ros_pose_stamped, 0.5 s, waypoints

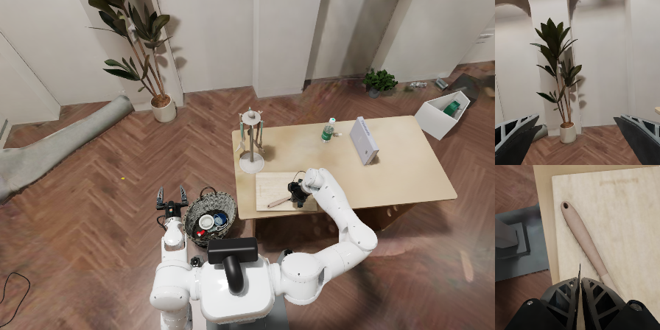R 436 -270 76, 6 34 -94, 99 -16 0, 0. L 491 317 179, 99 12 4, 12 -99 -11, 79. Camera -145 -42 1377, 53 -1 -85, -5 -100 -2
right_pose: {position: {x: 0.4360, y: -0.2701, z: 0.0762}, orientation: {x: -0.751, y: -0.637, z: -0.134, w: 0.111}}
right_gripper: {position: 0.0000}
left_pose: {position: {x: 0.4912, y: 0.3171, z: 0.1791}, orientation: {x: -0.691, y: -0.004, z: -0.718, w: 0.083}}
left_gripper: {position: 0.0792}

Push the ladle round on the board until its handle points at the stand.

right_pose: {position: {x: 0.4306, y: -0.2492, z: 0.0288}, orientation: {x: -0.731, y: -0.659, z: -0.130, w: 0.119}}
